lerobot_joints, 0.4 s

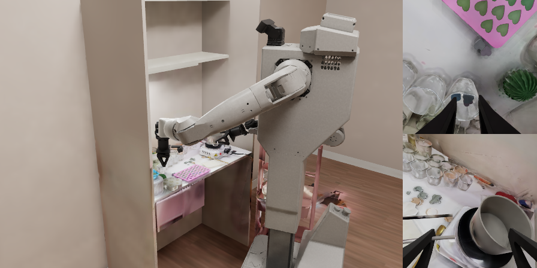R joints 32 -15 1 125 5 -28 -1, 439 -256 137, 91 0 -41, 13 -95 29, 89. L joints 60 25 -82 -69 -31 -23 73, 643 56 59, 0 0 -100, -34 94 0, 26. Camera -230 1677 897, 35 -87 -34, -93 -38 0
{"right_j1.pos": 31.6, "right_j2.pos": -14.6, "right_j3.pos": 0.9, "right_j4.pos": 124.8, "right_j5.pos": 5.1, "right_j6.pos": -27.7, "right_j7.pos": -0.8, "right_grip.pos": 99, "left_j1.pos": 59.7, "left_j2.pos": 25.0, "left_j3.pos": -82.5, "left_j4.pos": -68.9, "left_j5.pos": -31.1, "left_j6.pos": -23.4, "left_j7.pos": 73.3, "left_grip.pos": 29}

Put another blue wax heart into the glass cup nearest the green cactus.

{"right_j1.pos": 31.6, "right_j2.pos": -14.6, "right_j3.pos": 0.9, "right_j4.pos": 124.8, "right_j5.pos": 5.1, "right_j6.pos": -27.7, "right_j7.pos": -0.8, "right_grip.pos": 99, "left_j1.pos": 59.0, "left_j2.pos": 29.2, "left_j3.pos": -82.9, "left_j4.pos": -78.2, "left_j5.pos": -30.7, "left_j6.pos": -22.1, "left_j7.pos": 75.1, "left_grip.pos": 30}
